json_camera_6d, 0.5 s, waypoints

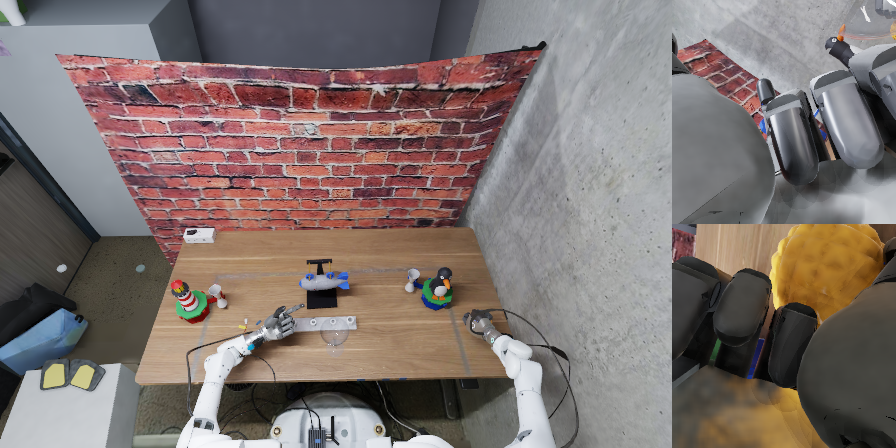R 582 389 1356, 66 -11 75, 66 56 -50, 74, tips -76 -123 230, -74 -219 228, -30 -140 134, -6 -137 140, 10 -146 127. L -155 311 1229, 62 -43 -66, 75 7 66, 68, tips -69 132 220, -69 214 220, -28 154 120, -7 157 116, 12 162 110. Camera 1339, -1 -65 -76
{"right": {"position": [0.582, 0.389, 1.356], "rotation": [0.363, -0.821, -0.440, 0.661, 0.560, -0.500], "gripper": 0.074, "thumb": [-0.076, -0.123, 0.230], "index": [-0.074, -0.219, 0.228], "middle": [-0.030, -0.140, 0.134], "ring": [-0.006, -0.137, 0.140], "little": [0.010, -0.146, 0.127]}, "left": {"position": [-0.155, 0.311, 1.229], "rotation": [0.237, 0.900, -0.366, 0.750, 0.070, 0.658], "gripper": 0.068, "thumb": [-0.069, 0.132, 0.220], "index": [-0.069, 0.214, 0.220], "middle": [-0.028, 0.154, 0.120], "ring": [-0.007, 0.157, 0.116], "little": [0.012, 0.162, 0.110]}}

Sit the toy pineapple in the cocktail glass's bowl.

{"right": {"position": [0.582, 0.369, 1.333], "rotation": [0.363, -0.820, -0.442, 0.660, 0.562, -0.498], "gripper": 0.030, "thumb": [-0.076, -0.123, 0.230], "index": [-0.074, -0.218, 0.228], "middle": [-0.030, -0.139, 0.134], "ring": [-0.006, -0.137, 0.139], "little": [0.010, -0.146, 0.127]}, "left": {"position": [-0.155, 0.311, 1.228], "rotation": [0.236, 0.900, -0.366, 0.750, 0.071, 0.657], "gripper": 0.071, "thumb": [-0.068, 0.133, 0.220], "index": [-0.068, 0.213, 0.220], "middle": [-0.028, 0.153, 0.120], "ring": [-0.007, 0.157, 0.116], "little": [0.012, 0.162, 0.110]}}
